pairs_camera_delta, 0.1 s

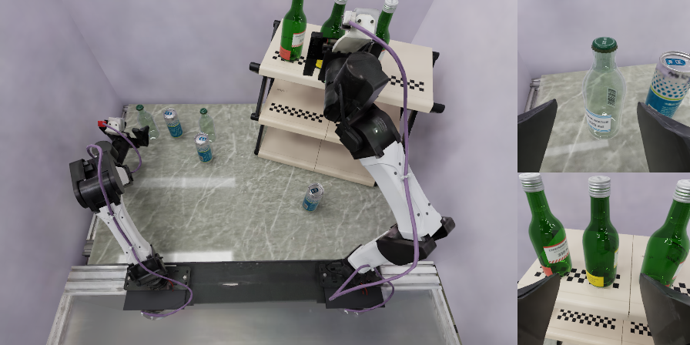R 172 -270 618, 13 -91 39, 99 12 -5, 85. L -461 -172 1046, 16 -90 41, 99 15 -5, 86. Camera 949, 2 -51 -86

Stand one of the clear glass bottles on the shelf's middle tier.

R: rotation rx=+0.0 ry=-0.1 rz=+0.0 grip=+1 | L: position x=+9 y=-13 z=+52 rotation rx=-2.4 ry=+1.2 rz=-0.1 grip=+1
